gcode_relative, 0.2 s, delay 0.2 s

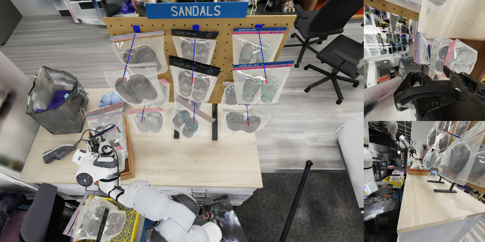R 652 335 356, 78 -5 -63, -63 3 -78, 65. Camera 10 -1 1447, 48 -12 -87, -35 -94 -6

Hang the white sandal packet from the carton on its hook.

G91 G1 X1.2 Y14.1 Z-15.4 A0.0 B0.0 C0.0 S65.3
